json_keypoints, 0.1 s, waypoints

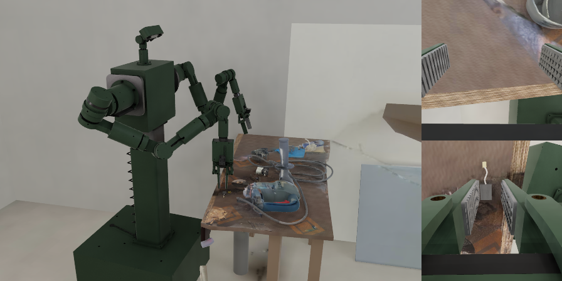R 441 -131 50, 0 1 -100, -98 -21 0, 23. L 405 438 118, 32 0 -95, 4 -100 2, 85. Camera 943 -1678 857, -32 88 -34, 94 34 0
{"right": {"points": [440.6, -131.6, 170.1, 461.9, -126.0, 50.1, 419.5, -135.3, 50.0]}, "left": {"points": [366.1, 438.4, 231.7, 406.8, 385.4, 119.0, 402.9, 490.5, 117.3]}}

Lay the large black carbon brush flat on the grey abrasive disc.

{"right": {"points": [447.1, -133.0, 160.1, 468.9, -127.4, 40.2, 426.4, -137.3, 40.0]}}
